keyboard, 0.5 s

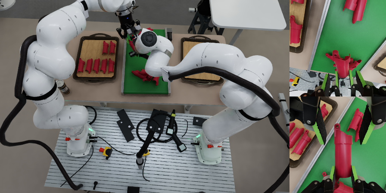R -26 894 714, -16 87 47, 88 -10 47, 36. L -62 838 768, 23 93 -27, 88 -8 47, 57. Camera 1085, 1 91 42, 100 -1 0

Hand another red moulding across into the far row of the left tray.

R> x36 L> d9 f38 s10 j1
